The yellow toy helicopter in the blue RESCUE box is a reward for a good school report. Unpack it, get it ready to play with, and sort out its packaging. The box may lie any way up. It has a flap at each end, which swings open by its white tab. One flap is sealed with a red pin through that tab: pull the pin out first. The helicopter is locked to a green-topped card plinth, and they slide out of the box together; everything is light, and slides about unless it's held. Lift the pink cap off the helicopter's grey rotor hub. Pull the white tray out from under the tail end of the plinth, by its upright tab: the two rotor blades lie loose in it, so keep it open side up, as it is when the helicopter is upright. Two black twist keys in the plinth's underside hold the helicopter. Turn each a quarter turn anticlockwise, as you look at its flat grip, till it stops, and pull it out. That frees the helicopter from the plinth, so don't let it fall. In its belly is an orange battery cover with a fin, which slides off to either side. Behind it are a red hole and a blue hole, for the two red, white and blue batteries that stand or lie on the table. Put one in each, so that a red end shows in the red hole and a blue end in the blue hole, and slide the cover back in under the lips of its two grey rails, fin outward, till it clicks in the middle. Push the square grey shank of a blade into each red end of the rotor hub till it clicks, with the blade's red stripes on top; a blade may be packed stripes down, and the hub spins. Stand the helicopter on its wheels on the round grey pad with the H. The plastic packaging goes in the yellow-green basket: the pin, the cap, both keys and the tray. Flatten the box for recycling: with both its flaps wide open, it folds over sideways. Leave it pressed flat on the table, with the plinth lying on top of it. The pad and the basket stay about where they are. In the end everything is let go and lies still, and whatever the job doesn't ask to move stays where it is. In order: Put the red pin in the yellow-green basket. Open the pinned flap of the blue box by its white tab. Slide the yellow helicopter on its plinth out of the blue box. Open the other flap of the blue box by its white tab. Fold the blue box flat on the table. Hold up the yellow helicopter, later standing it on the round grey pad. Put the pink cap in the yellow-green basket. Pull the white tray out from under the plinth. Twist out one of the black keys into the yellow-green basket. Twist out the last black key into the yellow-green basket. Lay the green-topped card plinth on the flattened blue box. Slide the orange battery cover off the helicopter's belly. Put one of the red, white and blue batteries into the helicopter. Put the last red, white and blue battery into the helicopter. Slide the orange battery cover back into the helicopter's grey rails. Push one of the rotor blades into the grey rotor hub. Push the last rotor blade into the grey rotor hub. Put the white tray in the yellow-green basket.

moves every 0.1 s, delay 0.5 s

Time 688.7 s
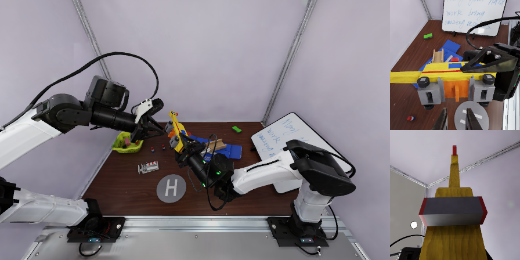C539 R481582346439467572446584493044 L466571347576557533533509406020

L511506509
L509504507
L507503505
L506503504
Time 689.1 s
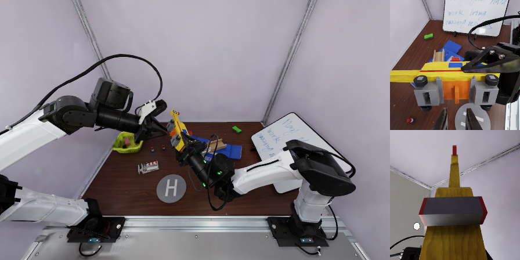C539 R482581347442466574444583494044 L468573348575556534534510407020

L506503504
L505503504
L505502504
L503501504
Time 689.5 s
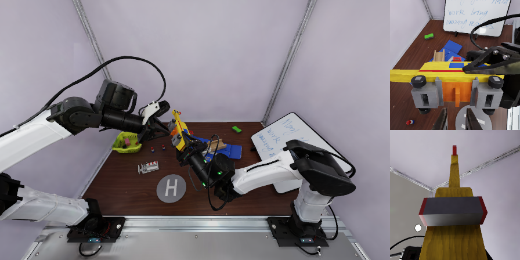C539 R483581347443466575443582494044 L470574349575556534535510407020

L502500502
hold
hold
hold
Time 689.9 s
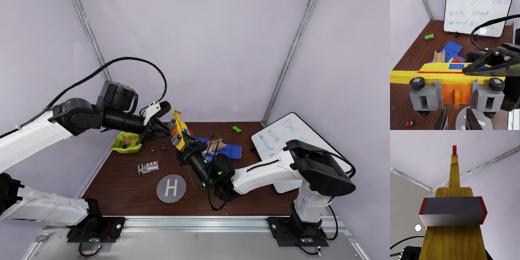C539 R483581347443466575443582494044 L471575350575556535535510407020

hold
L502503500499501500500
L504505501
L506506502499502499500
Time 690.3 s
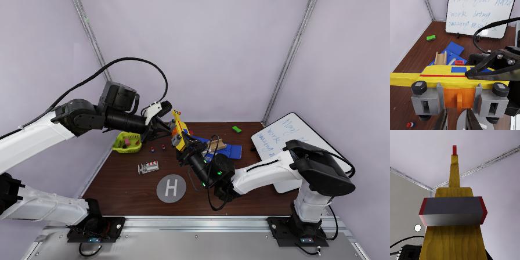C539 R483581347443466575443582494044 L471575351575555536537511408020

L508506502
L509505502500502498500
L509503502500503497500
L508502500500503498500
L506500499500503498500
L504498498500502498500
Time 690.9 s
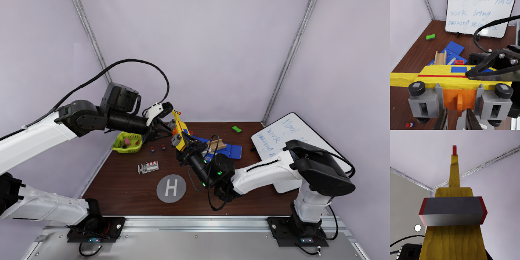C539 R483581347443466575443582494044 L472576351575556536536510407020

L503498497500503498500
L503498497500502498500
L502498497499503498495
L502498497499502499495
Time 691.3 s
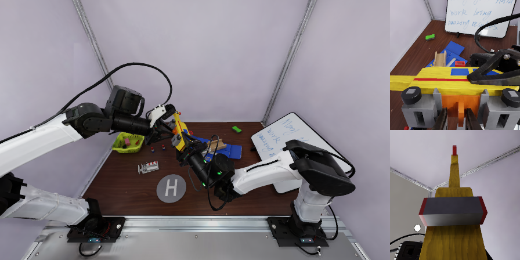C539 R483581347443466575443582494044 L474578352575555536536510407020

L502498497499502499492
L501498499500501499493
L500498499500501500494
L499499500500500500495
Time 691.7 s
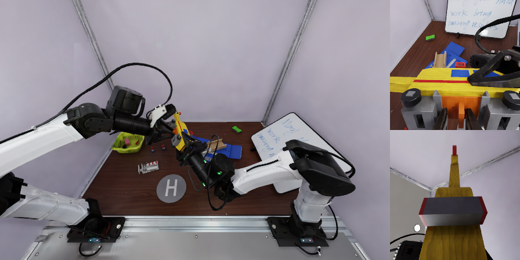C539 R483581347443466575443582494044 L474578353576555536536511407020

L499499500500500500495
L499499501500500500495
hold
hold
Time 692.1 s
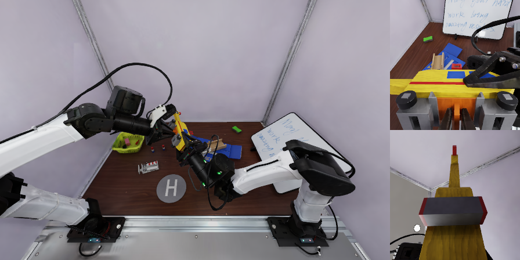C539 R483582347443466575444582494044 L475578352577554534534509407010

hold
L499499500500500500506
hold
hold
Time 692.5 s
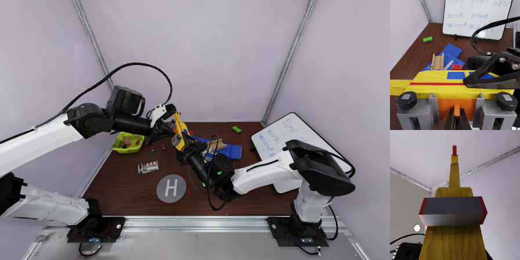C539 R483582347443466575444582494044 L475578352577554534534509407005

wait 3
L497504500
L494508499
L490515498
L486522497
R501498500 L482530497
R504496501 L479536498500500503500
R506493502499502504490 L471542497499500509500
R509488503500503506490 L464548497497501515500
R512485504500503507490 L462551498496500518500
R513483505500504508490 L454559498495500524500
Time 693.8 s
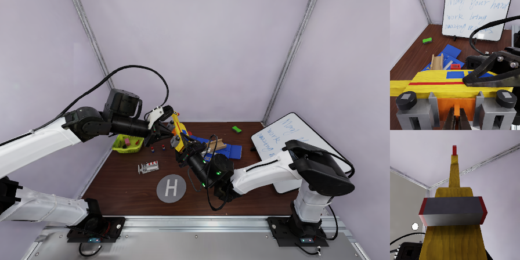C539 R481583347441467574446584493044 L473580351579551533534508406005

R515482506500505509490 L446567498494499529500
R517480506499506511490 L448564499494497529500
R519478507499507512490 L451561501494494528506
R522475508499508513490 L453558502494491527500
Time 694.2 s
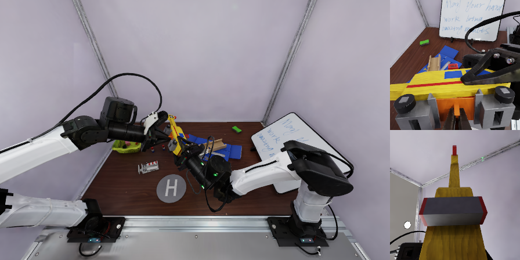C539 R479586345437471572451587492044 L471583350583548530530507405005

R523474509499508513490 L444567502493490532500
R523473510499508514490 L444567503492489531500
R524472510499509514490 L446565503492489531500
R526470511499510515490 L448563504492487530506
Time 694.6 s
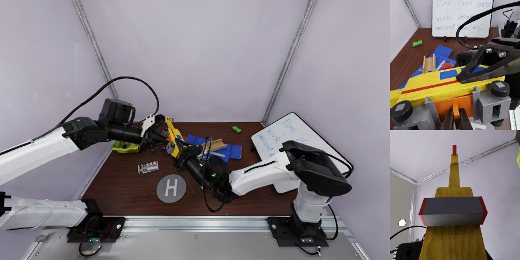C539 R477588345433473569455589491044 L469586349585548523521509403007

R527468512499510516490 L449561505492486529500
R528468512499510517490 L449560505492485529500
R528467512499511517490 L450559505492485529500
R528467512499511517490 L450559506492485529500
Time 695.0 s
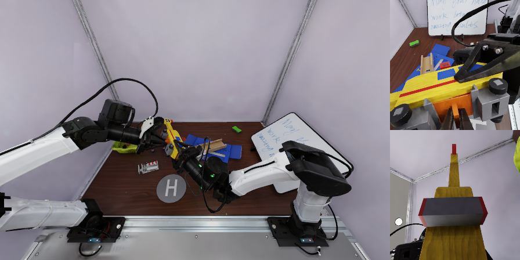C539 R476589344431475568457590490044 L467587348585550520517510402008

R528467512499511517490 L450559506492485528500
R529467513499511517490 L450559506492485528500
R529467513499511517490 L451558506492485528500
R529466513499511517490 L451558506492484528500
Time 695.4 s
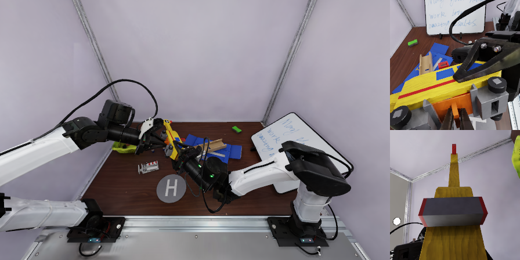C539 R475590344431476568458590489044 L467588347584550519516511402009

R529466513499511517490 L451558506492484528500
R529466513499511517490 L451558506492484528500
R529466513499511517490 L500500500500500500500
R529466513499511517490
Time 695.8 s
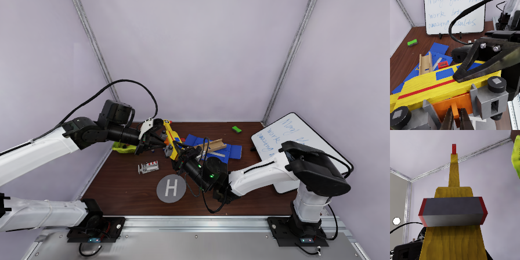C539 R475590344430476568458590489044 L467588347584551519515511402009

R529466513499511517490 L499501501
R528469512499510516490 L496506501499498503500
R525473512498510514490 L494509500498498504500
R524475511498509513490 L493512500498498506500
R524476511498509512490 L492513500498498506500
R523477511498509512490 L492514500498497506500
R522478511498509511490 L492515500497497506500
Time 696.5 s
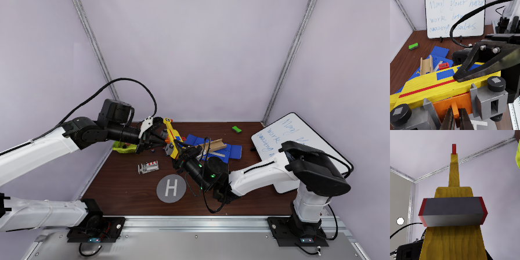C539 R476588344432473568455589490044 L468586348586548519515511402009

R522478511498509511490 L492515500497497507500
R522478511498509511490 L492516500497497507500
R522478511498509511490 L492516500497497507500
R522478511498509511490 L491516500497494506500
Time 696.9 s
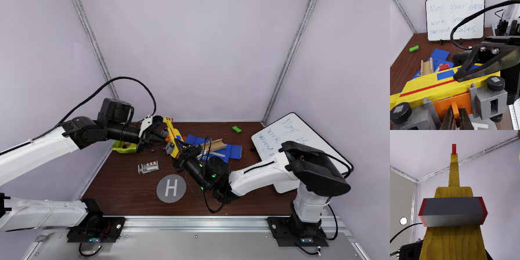C539 R477587344433472569453588491044 L468585348587546519515512402009

R522478511498509511490 L491516500496490506500
R522478511498509511490 L491517500496487506500
R521479510498508510490 L490518501495485506500
R520482510498508509490 L489521501494483506500
R518486510498508507490 L488525501493483506500
R514491509498506505490 L488527501493482507500
R503503506498503499490 L491521499493484505506
R484522497500496489490 L495511501496484502500
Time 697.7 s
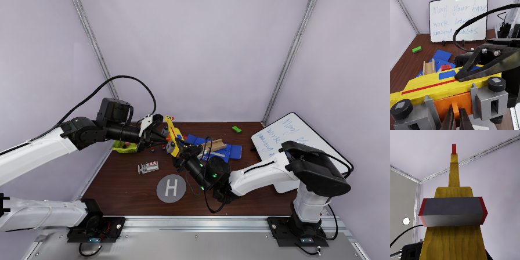C539 R477586344434470569451587491044 L469583348587545522518513403008

R470534490500492483490 L495507504497484500500
R468534490501491482490 L496507504498487499500
R469533491501492483490 L497505505499490499500
R473529491501492485490 L498503505500493499500
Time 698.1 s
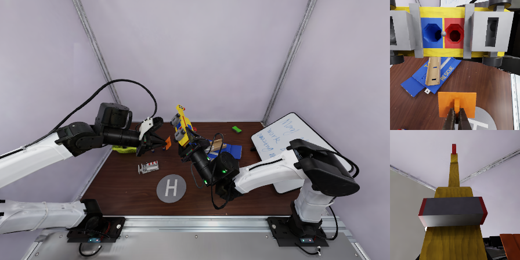C539 R488574348451460577434575497044 L466587347581549532531510405005

R480520493501494488490 L499501504501495499500
R489509495501496493490 L500501503501496499500
R497502498501498497490 L501500502501497499500
R501499500 L501500502
